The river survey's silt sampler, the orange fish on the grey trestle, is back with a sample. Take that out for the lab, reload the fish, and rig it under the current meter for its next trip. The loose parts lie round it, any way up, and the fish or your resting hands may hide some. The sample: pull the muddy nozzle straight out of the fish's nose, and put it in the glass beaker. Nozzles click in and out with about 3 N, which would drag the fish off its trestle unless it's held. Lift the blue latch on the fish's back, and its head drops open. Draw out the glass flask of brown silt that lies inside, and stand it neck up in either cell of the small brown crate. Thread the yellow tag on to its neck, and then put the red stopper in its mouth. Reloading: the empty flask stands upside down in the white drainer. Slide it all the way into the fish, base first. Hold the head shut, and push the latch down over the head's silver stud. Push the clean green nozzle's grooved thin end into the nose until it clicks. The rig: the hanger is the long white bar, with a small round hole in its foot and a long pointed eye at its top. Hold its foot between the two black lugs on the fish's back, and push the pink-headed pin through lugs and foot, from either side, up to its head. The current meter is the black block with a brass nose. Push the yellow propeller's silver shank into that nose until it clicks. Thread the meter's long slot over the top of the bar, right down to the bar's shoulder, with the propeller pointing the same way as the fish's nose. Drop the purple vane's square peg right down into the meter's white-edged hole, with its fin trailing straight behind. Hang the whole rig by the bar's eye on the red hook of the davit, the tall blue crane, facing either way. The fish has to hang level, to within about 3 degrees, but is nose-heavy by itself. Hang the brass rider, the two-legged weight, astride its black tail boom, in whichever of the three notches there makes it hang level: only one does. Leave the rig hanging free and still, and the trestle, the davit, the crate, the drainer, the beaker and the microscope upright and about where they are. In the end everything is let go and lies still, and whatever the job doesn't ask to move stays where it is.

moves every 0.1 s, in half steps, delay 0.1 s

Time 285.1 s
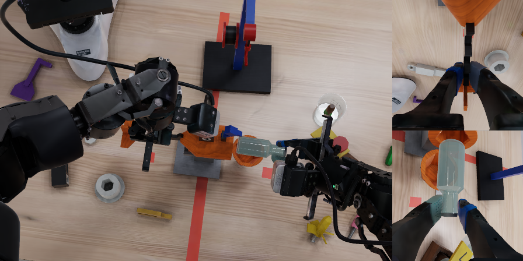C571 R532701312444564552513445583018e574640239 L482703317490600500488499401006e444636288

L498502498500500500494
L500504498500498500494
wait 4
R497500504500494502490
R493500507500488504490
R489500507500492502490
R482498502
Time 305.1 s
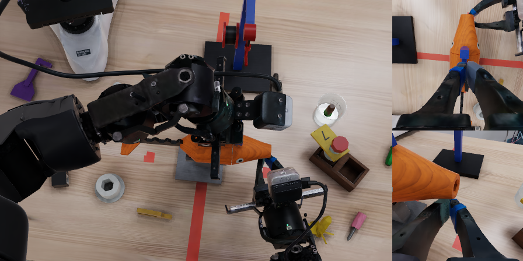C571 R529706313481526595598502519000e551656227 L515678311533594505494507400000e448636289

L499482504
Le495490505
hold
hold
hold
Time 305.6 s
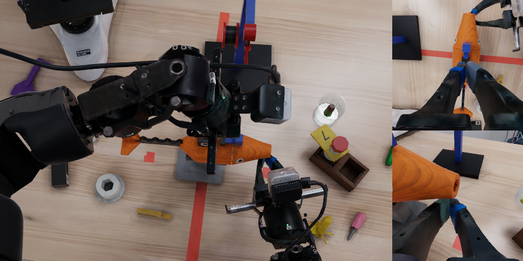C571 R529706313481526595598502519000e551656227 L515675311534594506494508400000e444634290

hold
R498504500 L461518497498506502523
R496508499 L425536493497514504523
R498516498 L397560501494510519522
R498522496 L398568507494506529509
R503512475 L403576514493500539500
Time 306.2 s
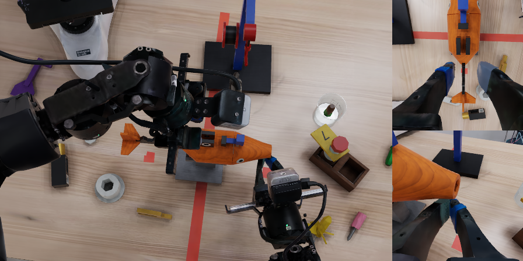C571 R529708313481525595598502519000e551656226 L498684312525597501487505401029e437634287

R509498457 L400582519494496547500
R529494444492504497514 L439552510496496531500
R551498443483506492507 L484518498497500508500
R592494462466510488514 L504502498
R626492478452516484510 L504502498
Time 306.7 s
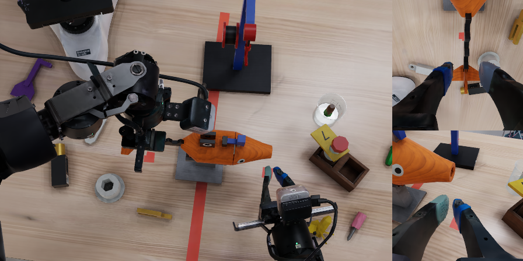C571 R536707303485537591599503515010e557651221 L483695315503600500490500401029e436634287

R644482492451518482521
R643480496453518482515 L504500498
R638502507457528491510
R636518521460538501500
R623530535467544508500
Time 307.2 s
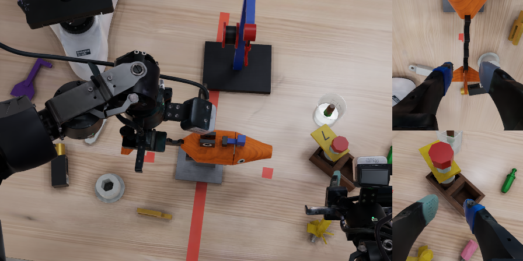C571 R570708303506574567600498492033e570642222 L484695315503600500489500401029e437634287

R610530543473546511500e483530573
R582522540481538510500e480526569
R555516533487528510500
R527508521495514507500
R509500511498506502500
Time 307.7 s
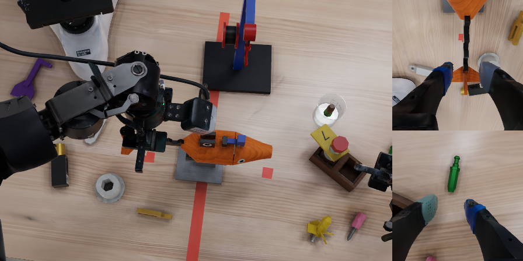C571 R590713310518584550594501465033e568646234 L484695315503600500489500401029e437634287

R498502502
R498504498
R498506496
R499506494
R500504496
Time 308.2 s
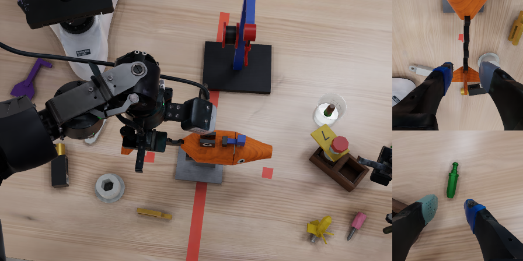C571 R589713310517585550594501466033e568646236 L484695315503600500489500401029e437635287

R501502496
R500502498
hold
R501518508 L504518498498498500500
R502532516500502500500 L507532495498496498500
R499528520 L505532493
R497520523 L498526496
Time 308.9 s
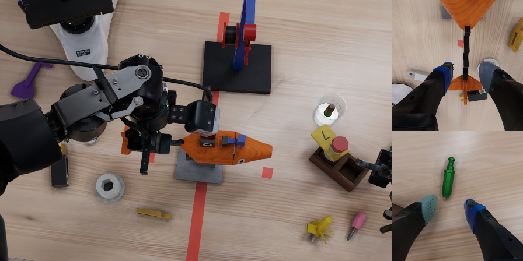C571 R590719311518586548593501464033e566647240 L486699314505600498490499400029e438636286

R500518520 L498520500
R500516516 L498518498
R498512516 L498516496
R498504512 L498510498
R500504512 L498506498
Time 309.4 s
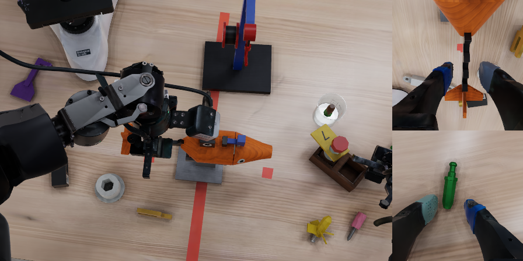C571 R590723313518586549593501464033e563648246 L486703314505600498491499400029e439637286

R501506512
R501510512
R502508514
R499502510
R497500504
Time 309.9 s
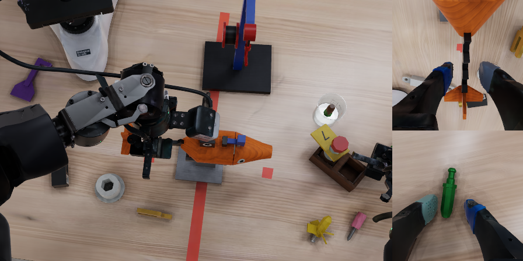C571 R591724315518585549593501464033e562648250 L486703314505600498491499400029e439637286

R497500504
hold
hold
hold
hold
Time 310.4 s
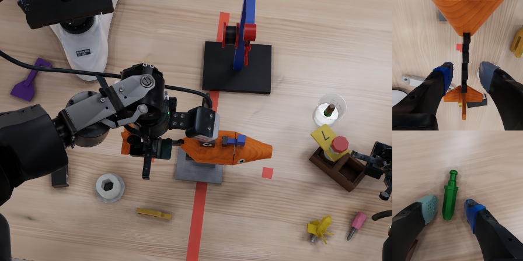C571 R591725316518585550593501464033e561648250 L486703314505600498491499400029e439638286

R498500500502502500466 L500500502498500500470
R500500500502502500466 L500500500498500500470
R502500500500500500481 L498498500500500500485
R502500500500500500488 L500498502500500500494
R500498500500502500488 L502498502500500500494
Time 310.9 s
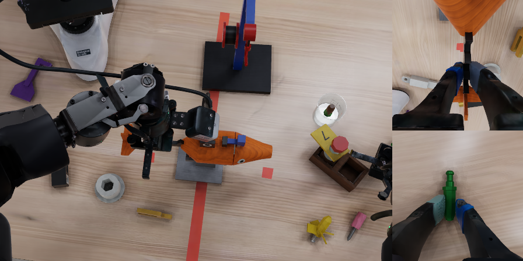C571 R590724316518585550593501464013e561648250 L486703314504600498491499400006e439638286

R502500498500502500488 L500500500500500500494
hold
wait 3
R504484500
R506470497
R506446499
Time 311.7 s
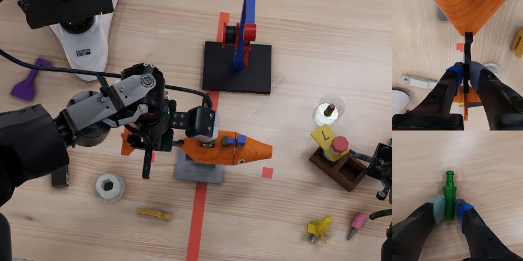C571 R589722316517585550593503464013e563648247 L486703314504600498491498400006e439638286

R508432497502498498490
R473422495509468489490
R442420489512440482490
R421424480511424478490
R418424476513420476490
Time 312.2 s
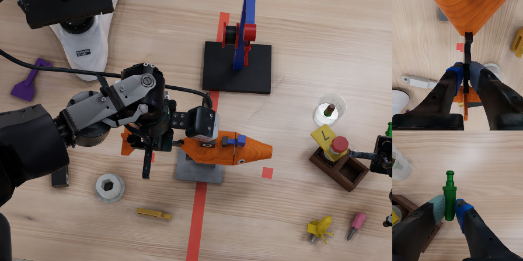C571 R581705317509580560599498489012e571643236 L486703314504600498491498400006e439638286

R416424476513418476490
R419426478513420476490
R425454481513420474490
R430480487513420474490
R434518488511420474490
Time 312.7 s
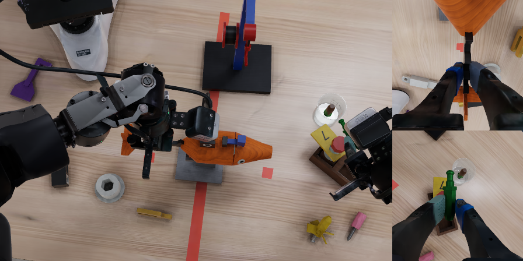C571 R559689313478573565579475556012e579632229 L486703314504600498491498400006e439638286

R441536497515422474490
R447546499513430474490
R444540501511434478490
R456528505508450485490
R469518508507464489490
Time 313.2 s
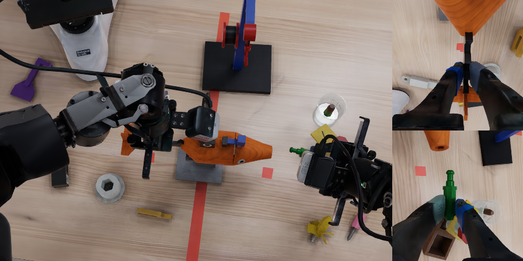C571 R544700309455576548518455588012e578635236 L486703314504600498491498400006e439638286

R483506508505482495490
R493498507
R499498504
hold
hold
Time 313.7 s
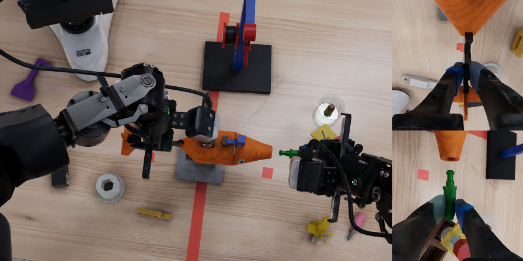C571 R542701310454576546510453588012e577636239 L486703314504600498491498400006e439638286

hold
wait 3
R494502501
R490504501500498504490
R486506504501498506490
R492504503
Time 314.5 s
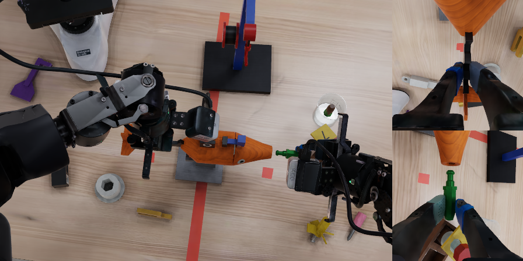C571 R540701310451575545510454588012e576637239 L486703314504600498491498400006e439638286

R496500502
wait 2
R496498500
R490498499
R486500500
R482498502
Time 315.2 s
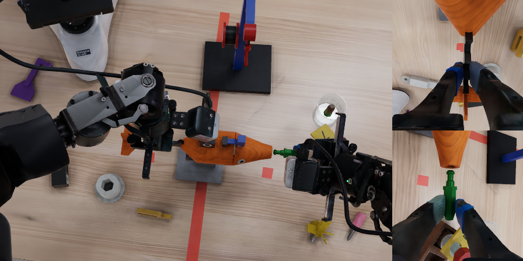C571 R539701310451575546510453588012e576637240 L486703314504600498491498400006e439638286

R482498502
R482498500e503496510
R482498500e503494510
R479498497
R476496499
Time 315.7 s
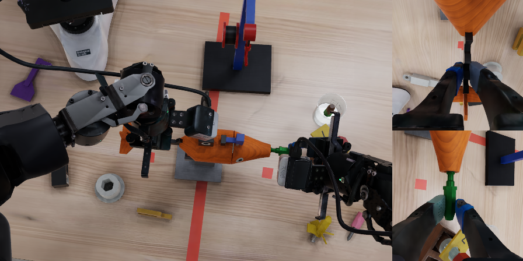C571 R538701311453575547511452587012e576637241 L485703314503600499491499400006e439637286

R473498497
R471498496499496504490 L504500498
R473500495499496506490 L504500498
R473500493499496506490 L504500498
R473498493499496506490 L503500496
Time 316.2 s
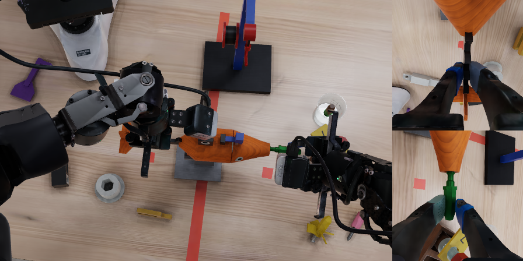C571 R538701312455576547510452587012e576637241 L485703315503600499491499400006e439637286

R473498493499496506490 L503500496
R473498495499496506490 L504500498
R473498495499496506490 L503500496
R475498495499496506490 L503500496
R475498495499496506490 L504500498
R475498495499496506490 L506500497
R475498495499496508490 L506500497
R477498493499496508490 L506500497
R477498493499496506490 L506500497
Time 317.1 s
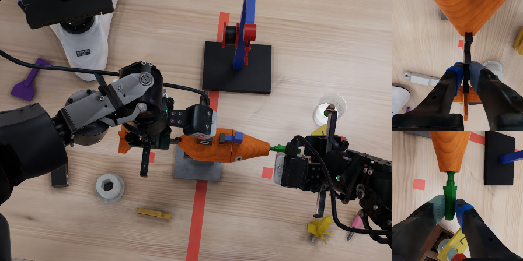C571 R537701312455576547510452587012e576637241 L484703315503600499492499400006e439637286

R475498495499496506490 L504500498
R475496495499496506490 L506500497
R475496495499496506490 L504500498
R485496494499496506490 L504500498
R493496495499496506490 L504500498
R501498494499496506490 L504500498
R516502498
R522500501 L493498505
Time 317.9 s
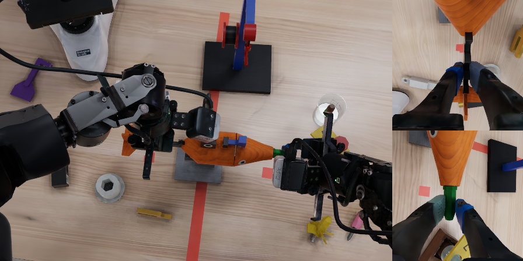C571 R535701310449574544510454588012e576637241 L486703313505600498490498401006e440638286

R524500501 L493498507
R526500501 L493498507
R528500500501504494490 L493500507
R525500503501504494490e510484503 L493500505
R523500503501504494490e509486505 L491500505
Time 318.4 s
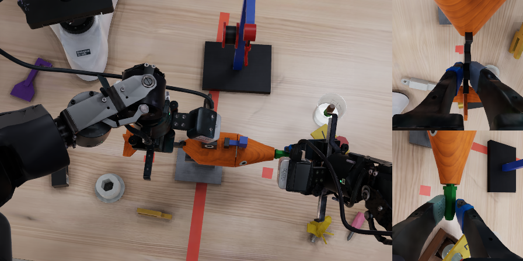C571 R536701309448573544510454588012e576636241 L486703313505600497490498401006e440638286

R521500503501502494490 L493500505
R521500503501502494490 L495500505
R521500503501502494490 L495500505
R521500503501502494490 L496500502
R519502504501502494490
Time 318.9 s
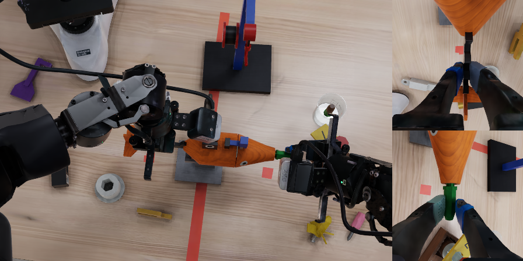C571 R537701309449574544509454588012e577635241 L486703313505600497490498401006e440638286

R510500503
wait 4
R496502497
R495502493
R489502493498500502490
R485502496
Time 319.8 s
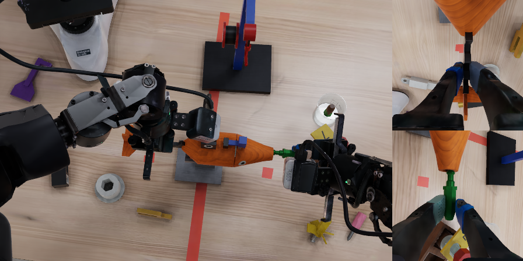C571 R539701310451575546510453588012e577635241 L486703313504600498490498400006e440638286

R482502498
R482500498
R483498496
R485498496
R485500496
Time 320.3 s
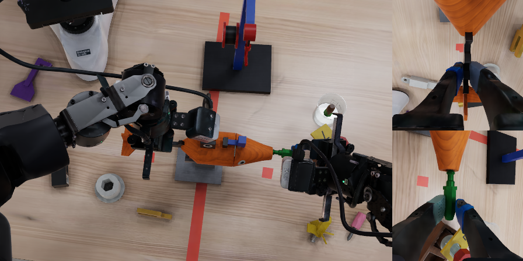C571 R539701310453575546510453587012e577635241 L486703314504600498490498400006e439638286

R487500496
R487500496
R487498496
R488498498
R490498497
R492498499
R494498499
R494498499
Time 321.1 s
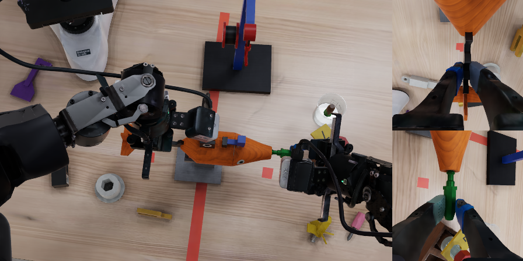C571 R538701310452575546510453588012e577635241 L485703314504600498490498400006e439638286

R506502501
R510502501
R510502501
R508502501
R506502501
R504502501
R504502500
hold
R498502500
R494500501
R490500501
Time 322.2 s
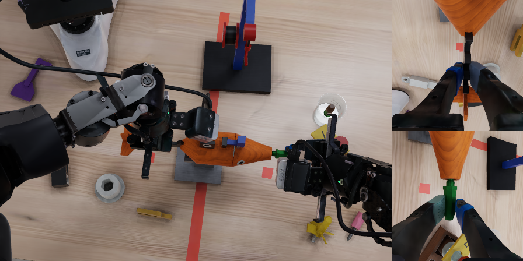C571 R537701310451575545510453588012e577636241 L485703314504600498490498401006e439638286

R488498501
R486498500
R484498500
R484498500
R486498500
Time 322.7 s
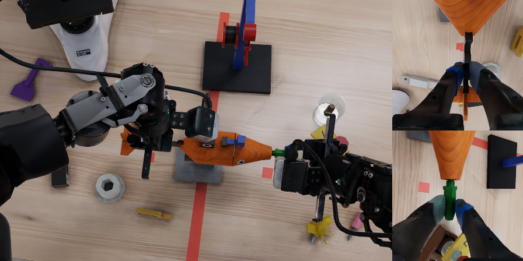C571 R536701310453575546510453588012e577636241 L485703314504600498490498400006e439637286

R486498500
R486498500
R488498500
R496498500
hold
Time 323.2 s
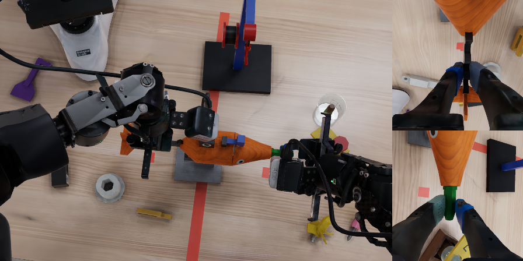C571 R534701310452575546510453588012e576636241 L485703314504600498490498400006e437637285

hold
R502500500500500500514 L480488500507486495514
R502500500500500500511 L460476501515472490500
R519482488500500500508 L428458503524456485518
R535462475 L411448499532446480509
R547456472 L401454498533440476523
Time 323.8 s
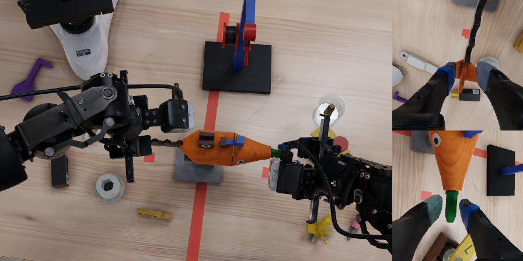C571 R535697308449573545510453588022e578634240 L473696315513598517522514403026e424635277

R547458472501502494500 L407466498531438472519e411462402
R531466472503500508500 L422524508522442463510e445482418
R519472475503498522500 L442576519516448454500
R516468464503496540507 L448608519508452453500
R518458453506496552507 L450610518504456455500
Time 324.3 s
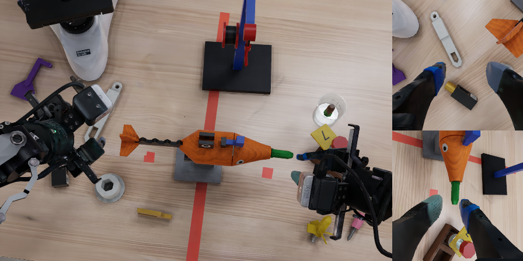C571 R537687301437564544514453587024e583626234 L458700320530584545567515427045e410631260

R521458445507496558509 L464586517504466465500
R515456442506494562506 L467566508501476478500
R513462444503494560508 L483532506501488490500
R512466448503496556506 L490514499
R505476461503496542505
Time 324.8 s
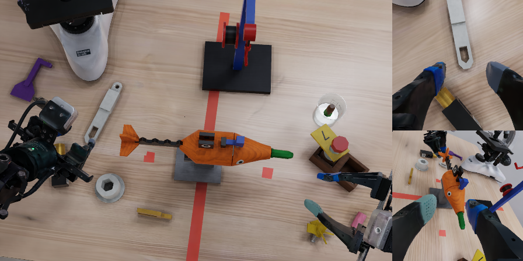C571 R540673288411516542534461586037e583625231 L451716323538574555583500444045e414639258

R502486471502498530500
R502494488502500514500
R501504496
R502504500
R502504500
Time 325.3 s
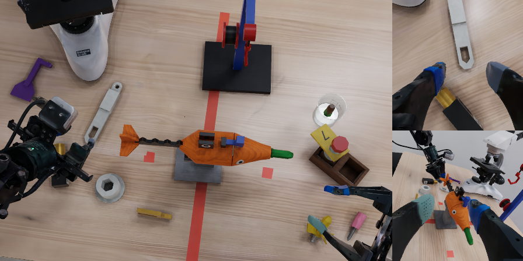C571 R541669284409498541539466586041e582628231 L451716323538574555583500444045e414639258

R502504500
R502504500
R502504498
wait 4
L507516509
L512530517
